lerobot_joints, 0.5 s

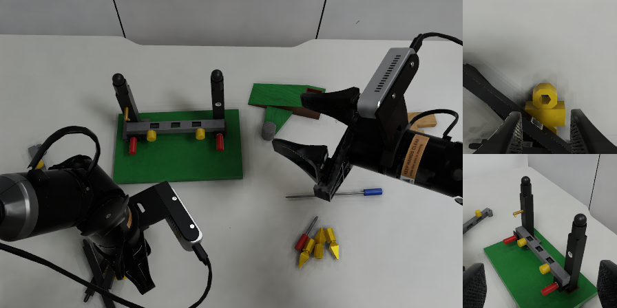R joints 7 84 -31 -72 -53 39, 300 -95 236, 48 83 -28, 87 -50 1, 69. L joints -43 95 -40 2 38 11, 184 137 66, 2 2 -100, -84 -54 -2, 29. Camera 11 -14 700, 47 0 -89, 1 -100 0
{"right_j1.pos": 6.6, "right_j2.pos": 83.7, "right_j3.pos": -31.2, "right_j4.pos": -72.5, "right_j5.pos": -53.1, "right_j6.pos": 38.6, "right_grip.pos": 69, "left_j1.pos": -43.0, "left_j2.pos": 95.0, "left_j3.pos": -40.1, "left_j4.pos": 2.3, "left_j5.pos": 38.1, "left_j6.pos": 11.2, "left_grip.pos": 29}

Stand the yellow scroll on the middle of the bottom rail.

{"right_j1.pos": 6.6, "right_j2.pos": 83.7, "right_j3.pos": -31.2, "right_j4.pos": -72.5, "right_j5.pos": -53.1, "right_j6.pos": 38.6, "right_grip.pos": 70, "left_j1.pos": -42.9, "left_j2.pos": 102.0, "left_j3.pos": -38.0, "left_j4.pos": 3.3, "left_j5.pos": 28.9, "left_j6.pos": 10.5, "left_grip.pos": 27}
